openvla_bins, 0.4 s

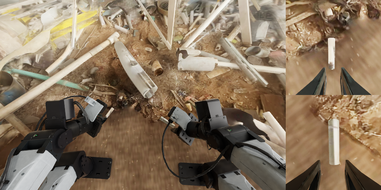R 142 139 508, -40 16 91, 57 -73 38, 39. L -180 101 514, 32 -6 95, 85 46 -26, 25. Camera 544, -1 -46 -89

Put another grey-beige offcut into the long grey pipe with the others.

127 130 133 128 128 128 105 128 128 128 128 127 128 63
